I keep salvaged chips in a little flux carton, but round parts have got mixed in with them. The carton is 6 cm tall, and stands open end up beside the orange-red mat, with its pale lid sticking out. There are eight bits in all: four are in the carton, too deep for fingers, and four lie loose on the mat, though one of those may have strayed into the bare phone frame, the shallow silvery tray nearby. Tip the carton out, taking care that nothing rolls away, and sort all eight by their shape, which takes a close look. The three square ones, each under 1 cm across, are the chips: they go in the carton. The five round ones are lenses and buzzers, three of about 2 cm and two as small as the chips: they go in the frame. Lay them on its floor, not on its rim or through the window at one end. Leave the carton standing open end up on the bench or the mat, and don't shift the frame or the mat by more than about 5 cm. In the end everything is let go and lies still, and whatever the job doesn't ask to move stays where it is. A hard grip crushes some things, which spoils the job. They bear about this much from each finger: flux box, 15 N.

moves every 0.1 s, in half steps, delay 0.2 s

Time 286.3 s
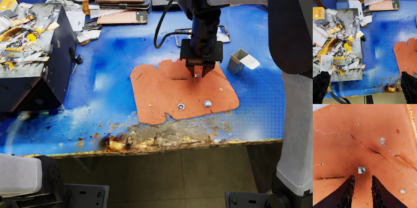C559 R523632354501600498599498487025 L435558342503587549600499496094

R498526508
R498524505
R498524505
R500524504
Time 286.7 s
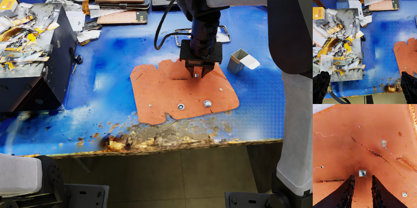C559 R523633355501600499599499487025 L435558342503587549600499496094

R500524504
R499524503
R499524503
R499524503
R499522503
R499524503
R499520503
R501520502
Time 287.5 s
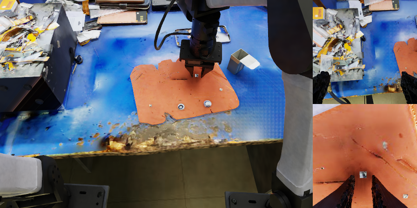C559 R522633355501600500599499487025 L435558342503587549600499496094

R501520502
R501520502
R501518502
R501518502
R501518502
R501518502
R501518502
R502518499
R502516499
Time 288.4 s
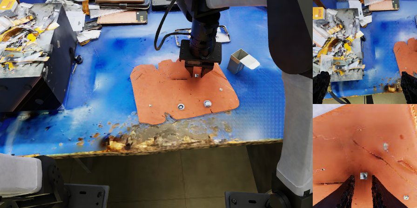C559 R522634355500600501599500487025 L435558342503587549600499496094

R501514497
R500510500
R502510499
R501510497
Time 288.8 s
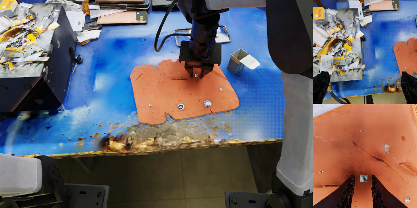C559 R522634355500600501599500487025 L435558342503587549600499496094

R501512497
R501516497
R501516497
R501514497
R503514496
R503516496
R503514496
R503514496
R502514495
R503514496
R503516496
R503516496
R503514496
R502514495
R502514495
R502514495
R503514496
R503514496
R503514496
R503514496
R503514496
R502514495
R502514495
R502508495497498499495
R502500495497498499495
R502500495497500499493
R503500496497500499493
R501500497497498499493
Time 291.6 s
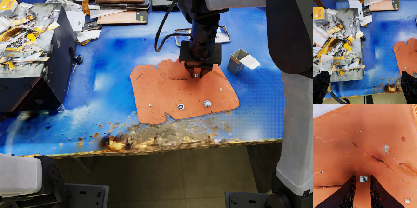C559 R522634355500600501599500487020 L435558342503587549600499496094

R501500497497498499493
R501500497497500499494
R501500497497500499495
R501500497497498499495
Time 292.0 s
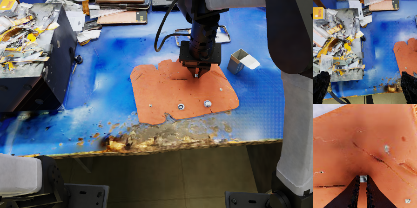C559 R522634355500600501599500487009 L435558342503587549600499496094

R501500497497498499495
R501454497497498499495
R502406499497500499495
R523396503499484498506
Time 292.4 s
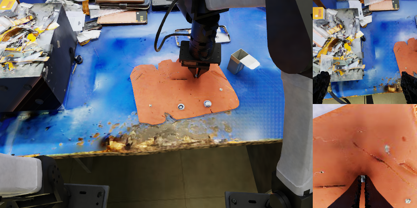C559 R522634355500600501599500487008 L435558342503587549600499496094

R542398506500470500500
R561414498497456499500
R572410501500450500500
R571402508504444503500
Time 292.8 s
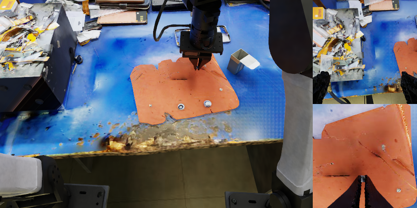C559 R525627357501600498600499496008 L435558342503587549600499496094

R567400508505440502500
R565398509505440502500
R566402507505440502500
R566404504505440502500
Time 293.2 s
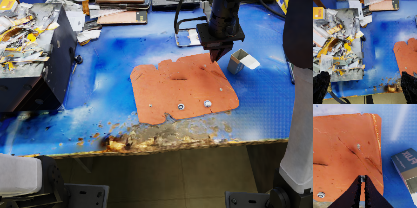C559 R535620360501600498598500519008 L435558342503587549600499496094

R569406500503438501500
R569404500503438501500
R567406501504438500500
R548442491502452499500
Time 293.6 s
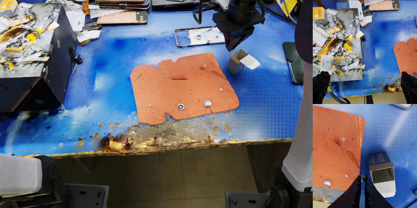C559 R545612364500600499590500543008 L435558342503587549600499496094

R529474482499468498500
R513492479497480499500
R510498481497488499500
R509494491502492499500
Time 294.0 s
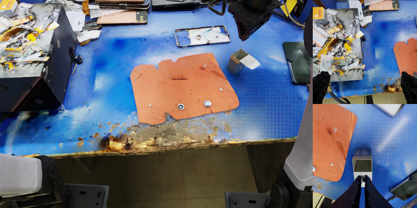C559 R550610364500600499582501557008 L435558342503587549600499496094

R508492498506494499500
R508492502509494500500
R507492505509494500500
R507488508509494500500
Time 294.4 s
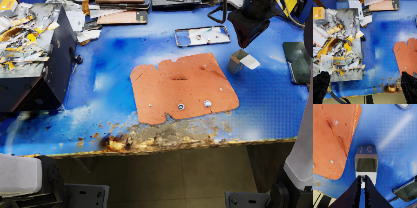C559 R550614362500600496581503559008 L435558342503587549600499496094

R507482508509496500500
R507478505509496500500
R506478503509496500500
R506476503507496501500
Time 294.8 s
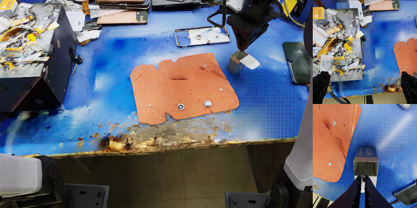C559 R550615362500600496581502559008 L435558342503587549600499496094

R506474503507496501500
R506472503509496500500
R506472503509496500500
R506472503509496500500
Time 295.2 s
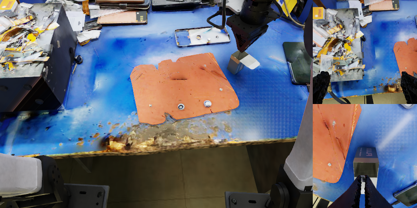C559 R550616362500600496581502559008 L435558342503587549600499496094

R506470503507496501500
R506470503507496501500
R506470503507496501500
R506470503506496499500
